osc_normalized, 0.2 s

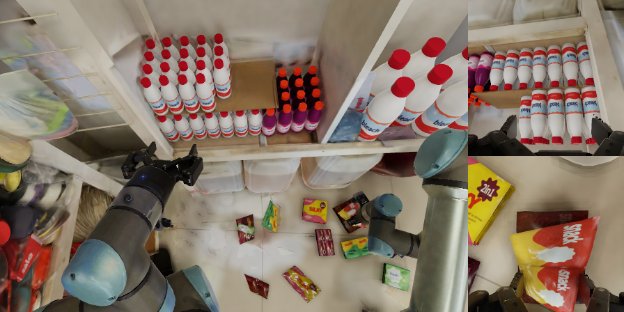R 389 -304 55, 0 0 -100, 52 -86 0, 66. L 375 307 731, 84 0 -54, -1 100 -1, 88. Camera 166 111 1253, 36 11 -93, 13 -99 -7

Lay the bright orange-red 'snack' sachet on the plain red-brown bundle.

[0.003, -0.002, -0.030, 0.000, 0.000, 0.000, -0.36, 0.000, 0.000, 0.000, 0.000, 0.000, 0.000, -1.00]
